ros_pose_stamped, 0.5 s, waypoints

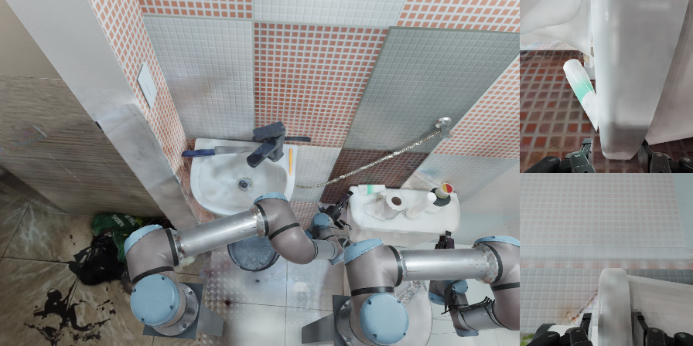R 444 -829 -340, 95 -30 0, 0 0 -100, 47. L 617 -387 -339, 77 -64 0, 0 0 -100, 51. Camera -85 19 1069, 49 3 -87, 8 -100 0
right_pose: {position: {x: 0.4439, y: -0.8286, z: -0.3402}, orientation: {x: -0.416, y: 0.571, z: -0.571, w: 0.418}}
right_gripper: {position: 0.0475}
left_pose: {position: {x: 0.6166, y: -0.3872, z: -0.3392}, orientation: {x: -0.296, y: 0.642, z: -0.641, w: 0.300}}
left_gripper: {position: 0.0510}

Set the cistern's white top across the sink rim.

right_pose: {position: {x: 0.4429, y: -0.8285, z: -0.3388}, orientation: {x: -0.416, y: 0.572, z: -0.571, w: 0.418}}
right_gripper: {position: 0.0480}
left_pose: {position: {x: 0.6159, y: -0.3863, z: -0.3317}, orientation: {x: -0.296, y: 0.643, z: -0.639, w: 0.301}}
left_gripper: {position: 0.0506}
